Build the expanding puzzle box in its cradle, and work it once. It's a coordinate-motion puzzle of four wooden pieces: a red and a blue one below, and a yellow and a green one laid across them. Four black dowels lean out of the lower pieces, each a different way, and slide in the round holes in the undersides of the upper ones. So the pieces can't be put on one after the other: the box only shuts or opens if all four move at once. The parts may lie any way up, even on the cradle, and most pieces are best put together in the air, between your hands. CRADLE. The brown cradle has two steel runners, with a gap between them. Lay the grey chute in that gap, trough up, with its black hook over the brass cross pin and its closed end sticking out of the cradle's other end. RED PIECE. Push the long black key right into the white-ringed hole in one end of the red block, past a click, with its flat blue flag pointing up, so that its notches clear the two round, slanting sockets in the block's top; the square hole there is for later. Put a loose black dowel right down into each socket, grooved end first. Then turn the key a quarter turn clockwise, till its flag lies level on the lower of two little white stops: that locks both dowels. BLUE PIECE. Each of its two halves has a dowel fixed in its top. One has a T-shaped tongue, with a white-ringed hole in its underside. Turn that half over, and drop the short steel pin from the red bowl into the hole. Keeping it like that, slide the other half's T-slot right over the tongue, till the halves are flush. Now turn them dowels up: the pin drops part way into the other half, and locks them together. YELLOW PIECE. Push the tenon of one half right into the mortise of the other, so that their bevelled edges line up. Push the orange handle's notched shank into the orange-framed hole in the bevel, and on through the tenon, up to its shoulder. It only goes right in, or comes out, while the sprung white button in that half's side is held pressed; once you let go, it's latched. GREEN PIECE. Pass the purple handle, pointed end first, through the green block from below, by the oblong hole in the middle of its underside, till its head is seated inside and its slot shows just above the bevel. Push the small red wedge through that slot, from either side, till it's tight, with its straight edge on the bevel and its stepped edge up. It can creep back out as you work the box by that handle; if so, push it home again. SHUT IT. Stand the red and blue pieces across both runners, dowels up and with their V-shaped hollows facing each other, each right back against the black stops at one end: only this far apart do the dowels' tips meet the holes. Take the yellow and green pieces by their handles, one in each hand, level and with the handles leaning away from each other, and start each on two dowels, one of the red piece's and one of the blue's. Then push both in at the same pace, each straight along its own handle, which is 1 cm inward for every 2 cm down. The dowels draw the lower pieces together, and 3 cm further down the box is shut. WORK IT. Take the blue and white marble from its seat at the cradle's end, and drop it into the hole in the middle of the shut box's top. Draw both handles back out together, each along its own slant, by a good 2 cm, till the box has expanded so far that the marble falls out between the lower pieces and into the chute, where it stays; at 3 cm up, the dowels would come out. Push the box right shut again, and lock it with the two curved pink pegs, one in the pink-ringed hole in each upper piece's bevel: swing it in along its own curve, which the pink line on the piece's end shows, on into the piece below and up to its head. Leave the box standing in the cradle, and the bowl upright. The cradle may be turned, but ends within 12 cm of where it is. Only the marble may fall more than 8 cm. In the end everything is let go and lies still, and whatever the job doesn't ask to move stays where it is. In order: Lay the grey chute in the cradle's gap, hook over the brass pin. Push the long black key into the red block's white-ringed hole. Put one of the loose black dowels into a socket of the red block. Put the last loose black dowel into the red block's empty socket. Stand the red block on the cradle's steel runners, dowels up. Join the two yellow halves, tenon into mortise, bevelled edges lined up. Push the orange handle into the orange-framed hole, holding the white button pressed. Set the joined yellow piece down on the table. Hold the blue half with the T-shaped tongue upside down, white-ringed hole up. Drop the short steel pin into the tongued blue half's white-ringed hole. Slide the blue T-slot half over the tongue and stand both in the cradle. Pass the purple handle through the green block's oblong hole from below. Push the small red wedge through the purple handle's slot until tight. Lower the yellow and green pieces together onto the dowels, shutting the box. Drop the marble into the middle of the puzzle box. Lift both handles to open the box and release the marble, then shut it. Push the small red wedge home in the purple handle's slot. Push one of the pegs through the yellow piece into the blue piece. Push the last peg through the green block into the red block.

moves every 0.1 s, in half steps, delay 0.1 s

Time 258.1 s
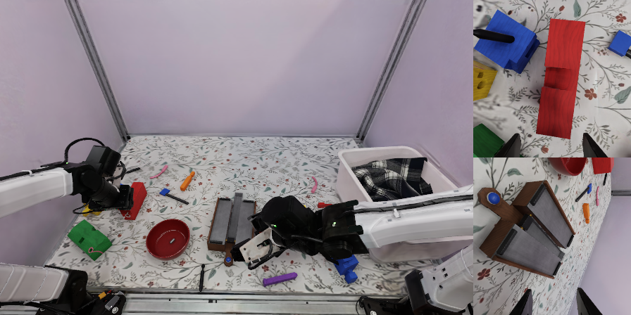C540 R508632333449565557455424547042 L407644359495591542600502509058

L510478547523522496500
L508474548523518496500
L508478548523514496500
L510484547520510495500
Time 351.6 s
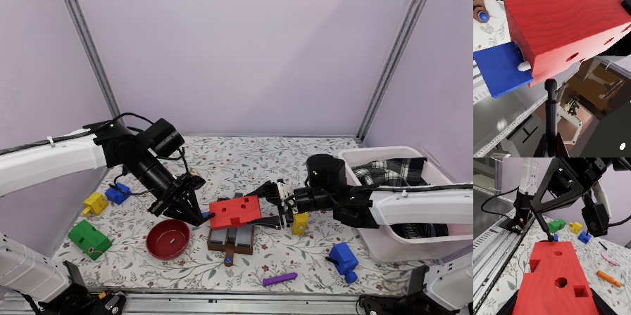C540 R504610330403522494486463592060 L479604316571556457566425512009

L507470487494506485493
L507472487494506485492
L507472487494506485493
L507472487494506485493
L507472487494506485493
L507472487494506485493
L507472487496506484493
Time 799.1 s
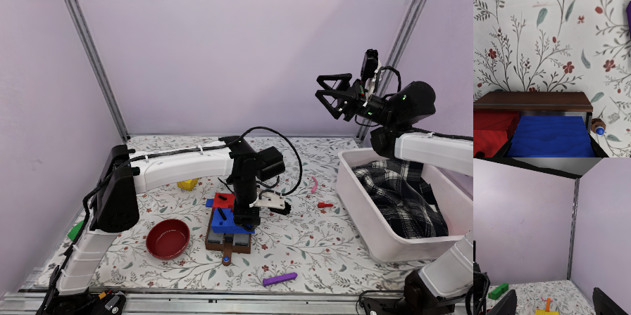C540 R548553381408469522527488596072 L507639343513599499490500400060

R495498496 L464504488495504516490
R495500496 L465504487495502516490
R496500497 L465504487495502516490
L465504487495502516490
L465504487495502516490
L466504489495502516490
L469504490497502515490
L475504491498502513490
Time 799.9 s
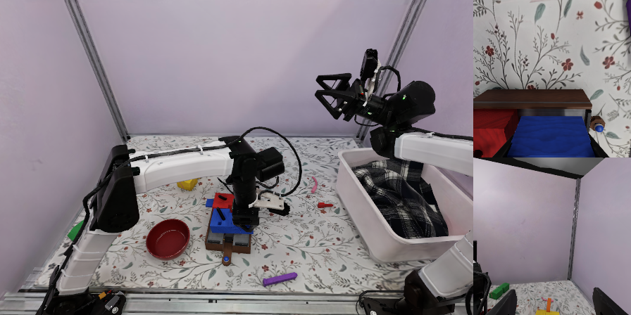C540 R548553380407469522526488596072 L506639343511599498490499400060

L480502493499502510490
L482502492498502508490
L482502492496502509490
L483502494496502509490
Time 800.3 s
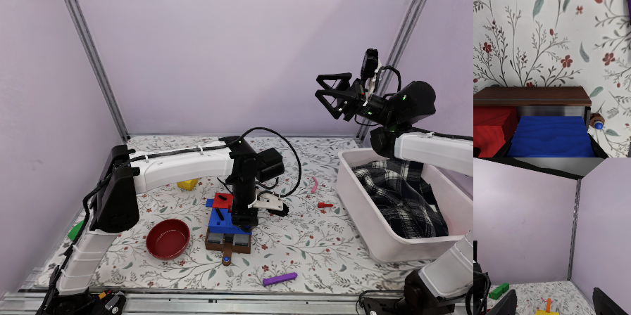C540 R548553380407469521526487596072 L506639342509600498490499401060

L483502494496502509490
L484502493498502508490
L486502496497502506490
L485502497497500506490
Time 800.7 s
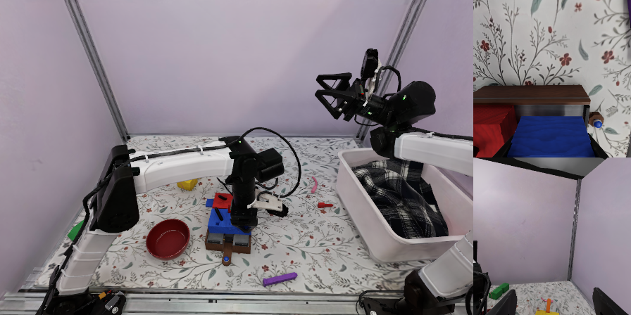C540 R548553380407469521526487596072 L505639342509600498490499401060

L486500499497500506490
L486502499497500506490
L486500499497500506490
L486500499497500506490
L486500499497500506490
L486500499497500506490
L486500499497500506490
L489500497
L494500497
hold
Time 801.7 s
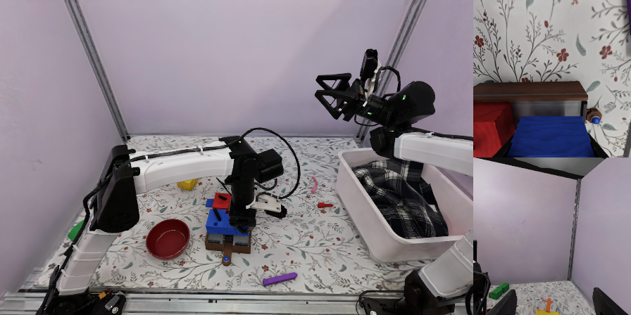C540 R548553380407469521526487596072 L503639341506600497489497401060

hold
hold
hold
hold
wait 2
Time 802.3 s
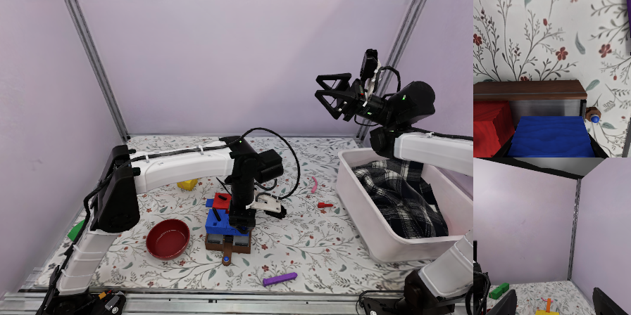C540 R548553380407469521526487596072 L503639341506600497489497401060

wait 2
L500502500
L500502500
L500506500499498503490
L500510500500498504490
L500516500500498509490
L496518500501496511490
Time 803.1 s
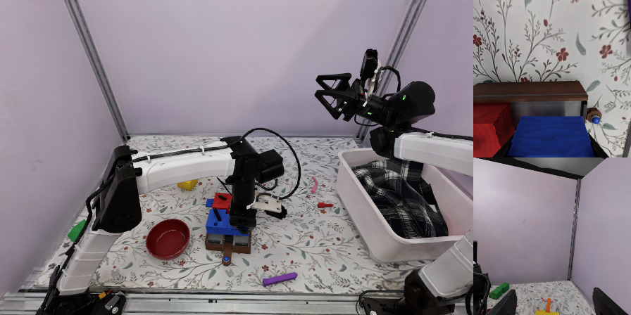C540 R548553380407469521526487596072 L504640342505600496489497401060

L494516501501496511490
L493514499501494511490
L496508497502494508490
L498506497502496508490
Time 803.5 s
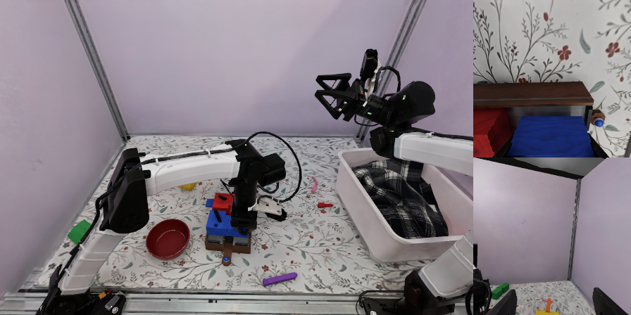C540 R548553380407469521526487596072 L504643342501600496490496401060

L497504495501496506490
L495502496
L494500497
L494500497
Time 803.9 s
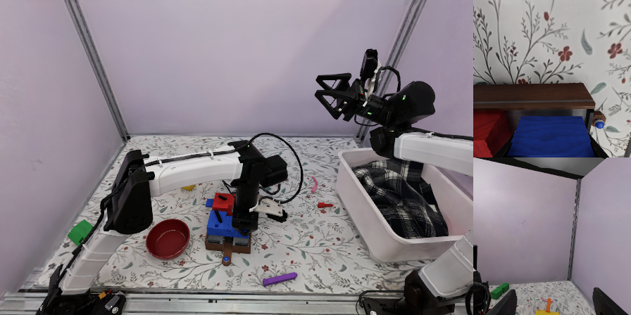C540 R548553380407469521526487596072 L504644342499600496490496401060

L495500496
L496500497
L496500497
L496500497
L496500497
L496500497
L496500497
L498500497
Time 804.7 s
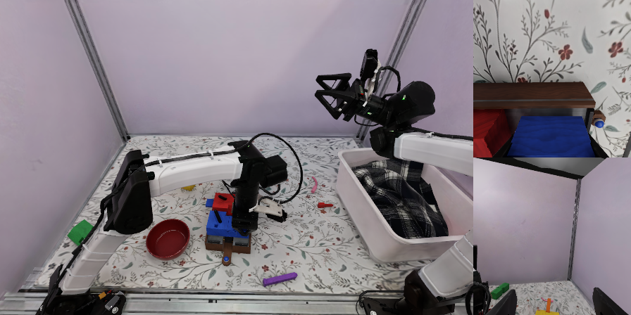C540 R548553380407469521526487596072 L503644342498600496491496400060

hold
hold
hold
hold
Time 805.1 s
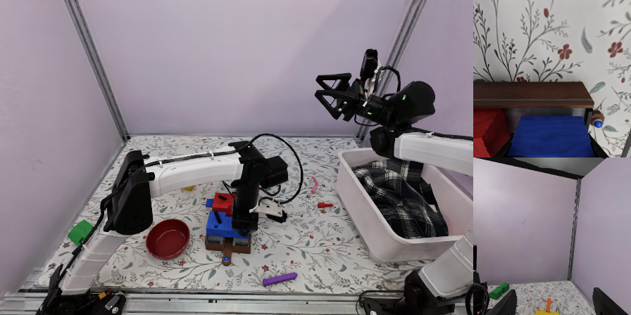C540 R548553380407469521526487596072 L503644342498600496492496400060

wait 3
L500504500
L500504500
L502508499502500499490
L502510499
L502514499
L502516499
L500518500
L502518499
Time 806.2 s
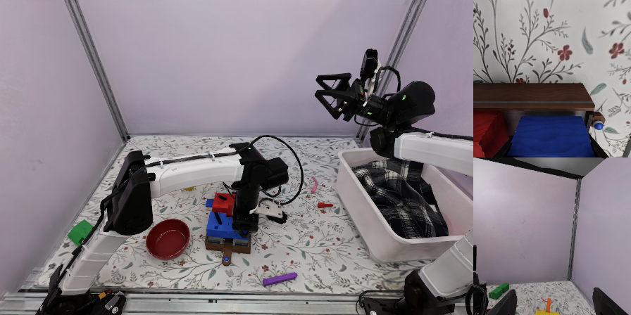C540 R548553380407469521526487596072 L504644342498600497492497400060

L501518497
L501516497
L502512499
L500510500
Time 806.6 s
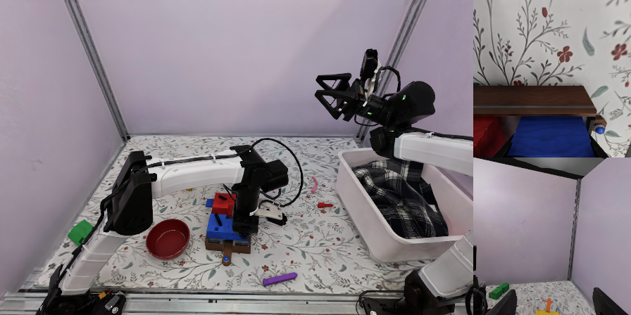C540 R548553380407469521526487596072 L504646341498600497492497400060

L500506500
L500506500
L499506498
L499506498
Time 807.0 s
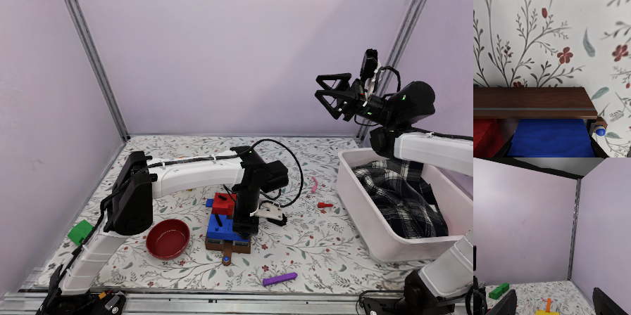C540 R548553380407469521526487596072 L504647341498600497492497400060

L500506500
L499506498
L498506501
L500506500
L499506498
L499506498
L500506500
L500506500
L500506500
L499506498
L499506498
L497506499
L497506499
L497506499
L497506499
L497506499
L497506499
L497506499
L497506499
L497506499
L497506499
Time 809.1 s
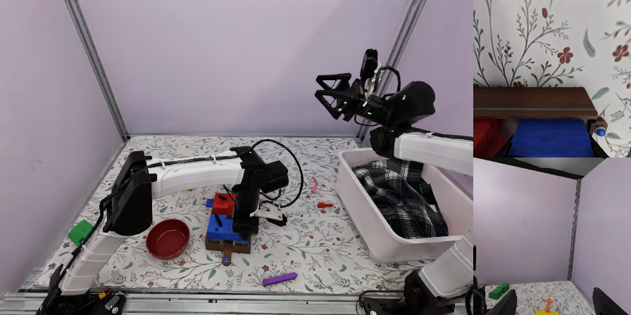C540 R548553380407469521526487596072 L504647341498600497492497400060

L497504499
L497504499
L496504497499500498490
L498504497498500497490
L497502495499500494490
L499502494
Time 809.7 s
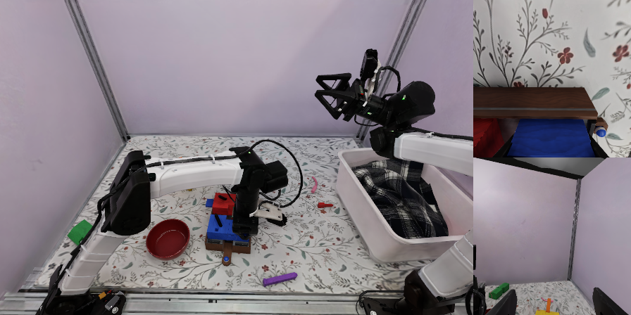C540 R548553380407469521526487596072 L504647341499600498492498400060

L500502491497500495490
L499502489
L498502485
L497502483
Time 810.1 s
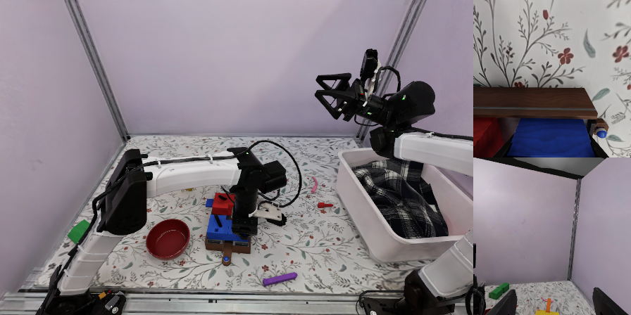C540 R548553380407469521526487596072 L504647341501600499492499400060

L499502482
L498502480
L498502480
L499502482
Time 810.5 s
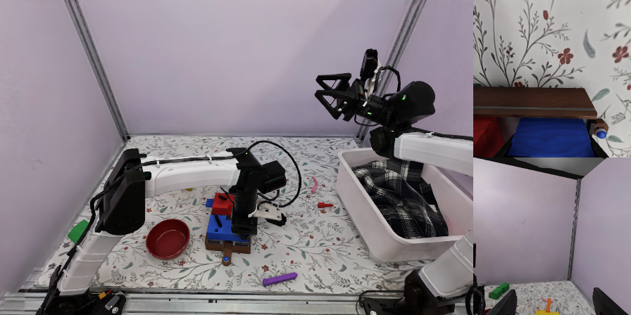C540 R548553380407469521526487596072 L504647341501600499492499400060

L499502482
L497502483
L497502483
L498502485
L498502485
L498502485
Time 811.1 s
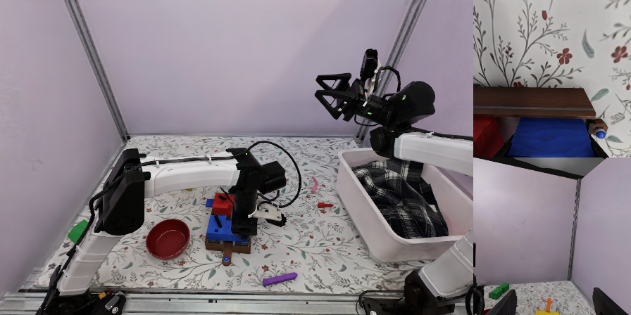C540 R548553380407469521526487596072 L504647341501600499492499400060

L498502485
L498502485
L498502485
L498502485
L499502487
L500502491
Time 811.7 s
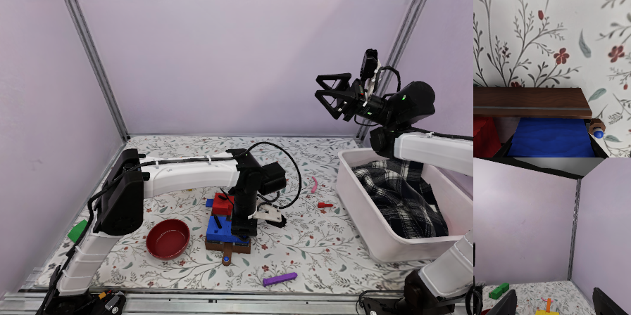C540 R548553380407469521526487596072 L503647340501600499492499400060

L500502491
L500502491
L500502491
L500502491
L500502491
L500502491
L500502491
L500502491
L500500496
L499500498498500501490
L501500497498500501514
L499500498498500501511
L501500497498500501510
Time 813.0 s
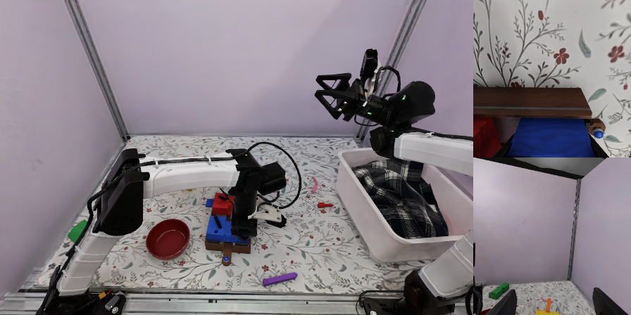C540 R548553380407469521526487596072 L503647339501600498492498400065

L499500507
L499500510
L499500510
L499500510
L499500510
L500500509
L499500507
L499500507
L500500509
L500500509
L499500507
L499500507
L500500509
L499500507
L499500507
L499500507
L499500507
L499500507
L499500507
L499500507
L499500507
L499500507
L499500507
L499500507
L499500507
L499500507
L499500507
L499500507
L499494507
L499488507
L499470507
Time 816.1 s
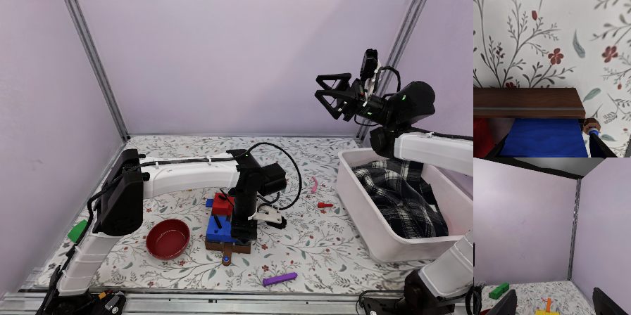C540 R548553380407469521526487596072 L503647338501600497492497400070

L501456506
L499436510503498498500
L496424514
L484422516503490501500
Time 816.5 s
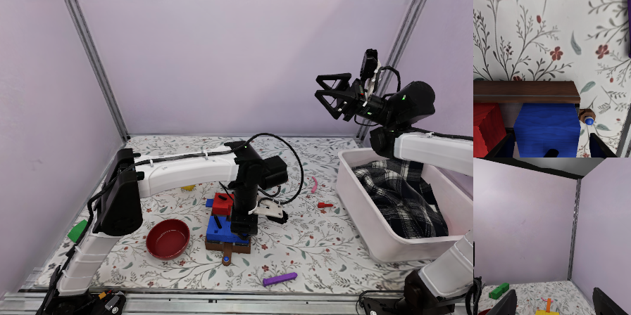C540 R548553380407469521526487596072 L504639339502600498492498400070

L476424518504486503500
L457438526506474506500
L443446534509464509500
L432452543513452507500
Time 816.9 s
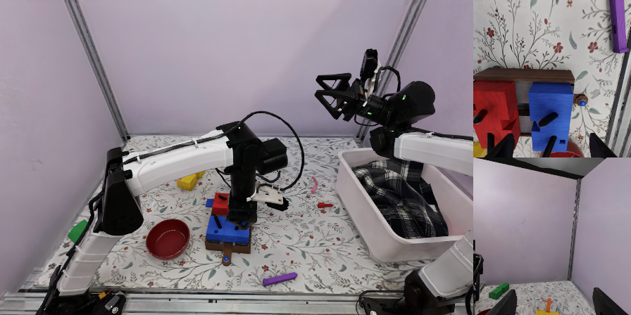C540 R548553380407469521526487596072 L502629339503600498495499400070

L428442547518446504500
L422432546522442499517
L417428544524440498517
L415436541526438497511
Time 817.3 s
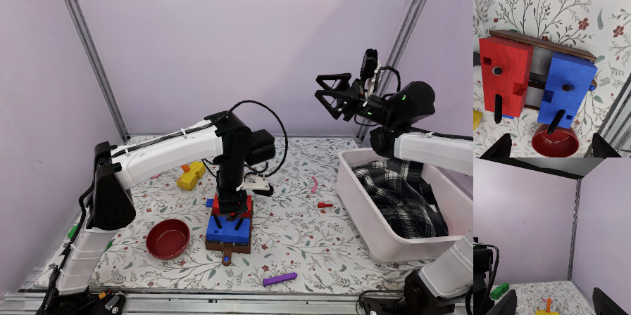C540 R548553380407469521526487596072 L492623344497600503519504402081

L415444541524438498500
L413452537524438498500
L415452536526438497500
L413456533528438496500
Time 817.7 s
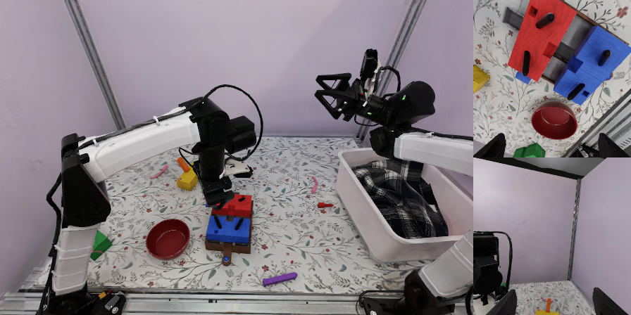C540 R548553380407469521526487596072 L480617348493599510544512411086

L415454532529438495500
L414456530529438495500
L414458530531438494500
L412462526529438495500
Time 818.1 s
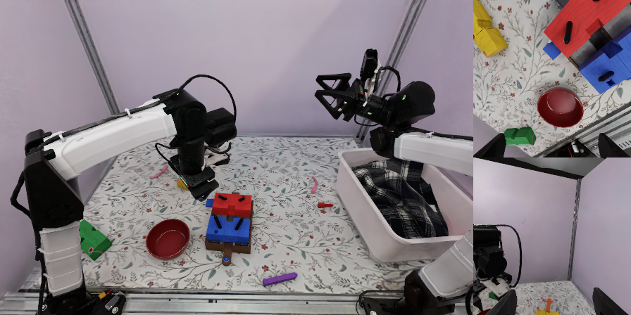C540 R548553380407469521526487596072 L469612349490598515564518425086

L410464523529438495500
L412468519531438494500
L412476515532440496500
L415486511529440495500
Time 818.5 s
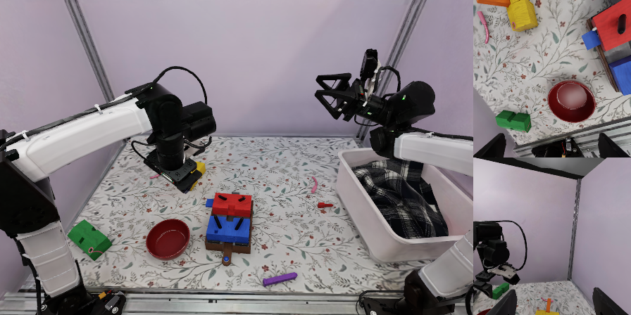C540 R548553380407469521526487596072 L455608350485596522583524450086

L417492512531438494500
L421504510530438492500
L424514508530438492500
L429520505531438490500
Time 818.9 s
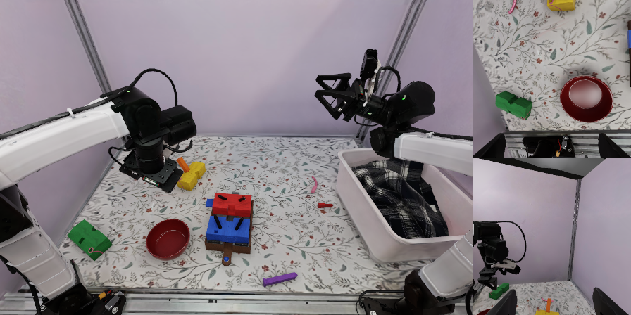C540 R548553380407469521526487596072 L444608348479595524592527472086

L431524504533438489500
L433528503533438489500
L432530501533438489500
L434534500534438488500
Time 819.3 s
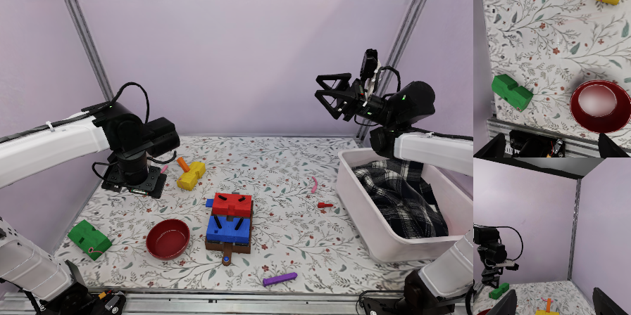C540 R548553380407469521526487596072 L433613345474594524596526500086

L433538499534438490500
L435540495536438491500
L435542495535438492500
L435546490535438492500
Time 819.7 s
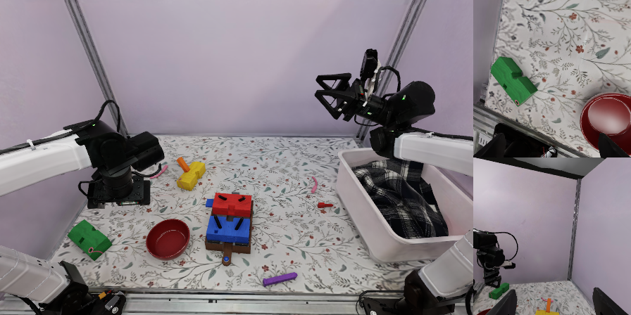C540 R548553380407469521526487596072 L422620340470592525593521531086

L435548490536438491500
L436550488537440493500
L438552487537440493500
L438554487537440496500
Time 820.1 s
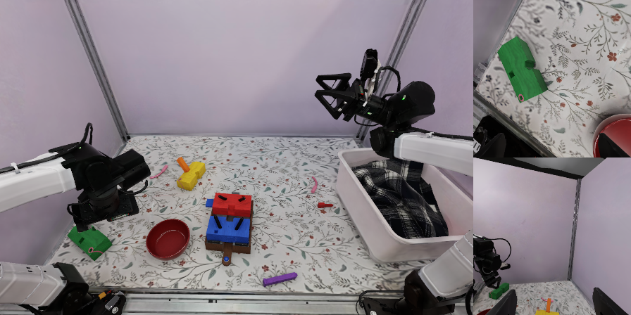C540 R548553380407469521526487596072 L414628335467591525583515554086

L441554489535442497500
L456540499530456497500
L462536505527464499500
L467532511525470500500
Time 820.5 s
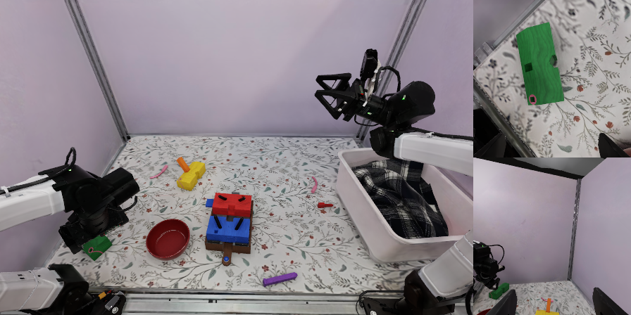C540 R548553380407469521526487596072 L406637329463589525566507575086

L465536508522474502500
L472526511520480503500
L476522514520484503500
L478518517518486504500
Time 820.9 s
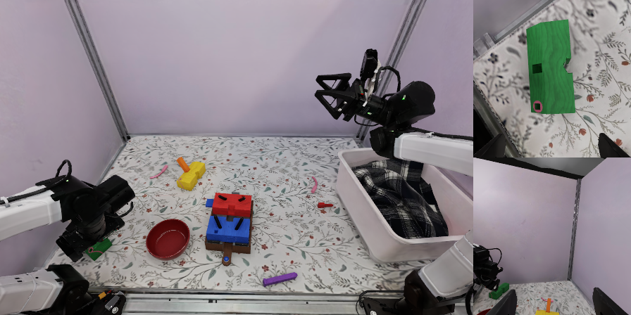C540 R548553380407469521526487596072 L402642328461589524558503581086

L478518517516488505500
L479518516515490506500
L481514515515492506500
L479514516512492505500
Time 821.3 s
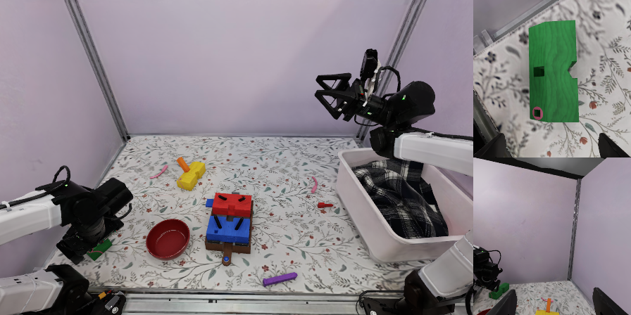C540 R548553380407469521526487596072 L401645328461589525554500584086

L478514519512494505500
L482512517512496505500
L485508515510498506500
L489502513510500506500
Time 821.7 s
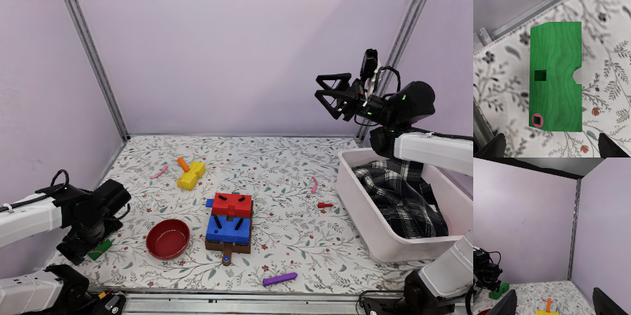C540 R548553380407469521526487596072 L399647329461588525552498585086

L489500513508498507500
L488500511508498507500
L488502511508498507500
L488500511508498507500
L488500511508498507500
L488500511508498507500
L488502511508498507500
L488502511508498507500
L488500511508498507500
L487502510507498508500
L487502510507498508500
L487500510507498508500
L487502510507498508500
L487502510507498508500
L487500510508498507500
L487500510508498507500
L487502510507498508500
L487502510508498507500
L487502510508498507500
L487502510507498508500
L487502510507498508500
L487500510507498508500
L487500510507498508500
L487500510507498508500
L488500511508498507500
L488500511508498507500
L489502509507498508500
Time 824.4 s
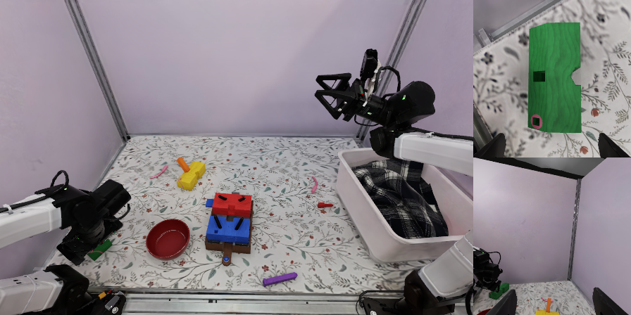C540 R548553380407469521526487596072 L399647329461588526552498585086

L488502507506498506500
L490502506506498506500
L490502506505498504500
L490502506505498504500
L490502506505498504500
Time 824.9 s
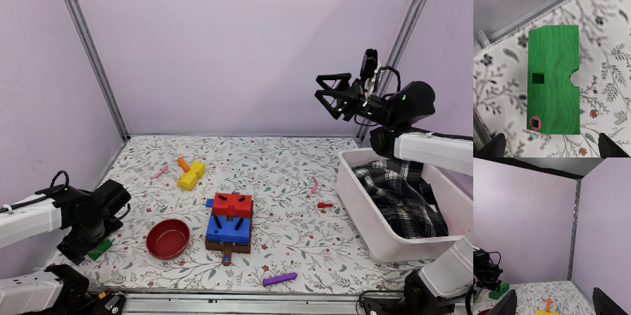C540 R548553380407469521526487596072 L399647330460588527552497585086

L491502505505500504500
L491502505505500504500
L493502504505500504500
L494500506505500504500
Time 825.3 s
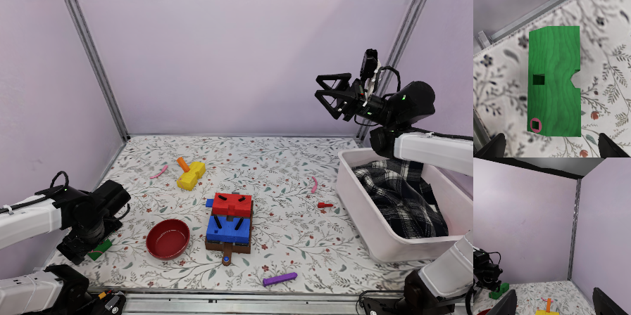C540 R548553380407469521526487596072 L399647330460587527552497585086

L493500504
L493500504
L493500504
L495500503
L495500503
L495500503
L495500503
L495500503
L496500505
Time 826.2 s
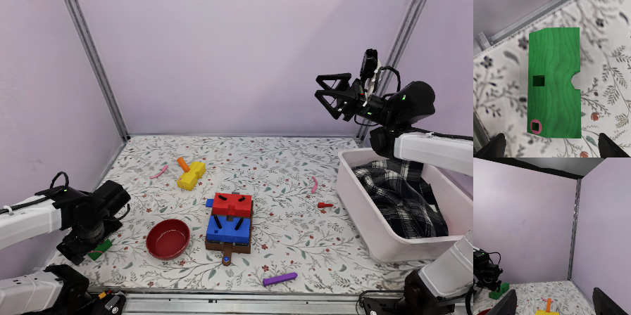C540 R548553380407469521526487596072 L398648330459587528552497585086

L497498504
hold
hold
hold
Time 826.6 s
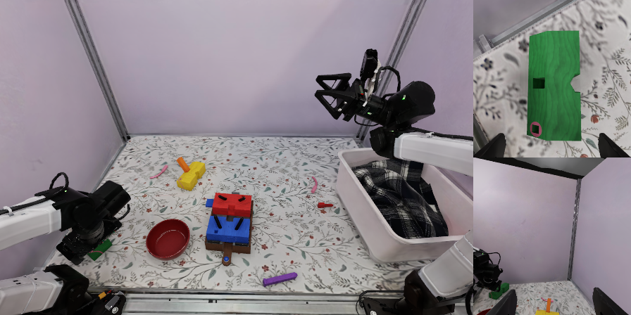C540 R548553380407469521526487596072 L398648330458586529552497585086

L497504504
L496506505
L491516508
L485524511
L481532515
L481534520503504501500
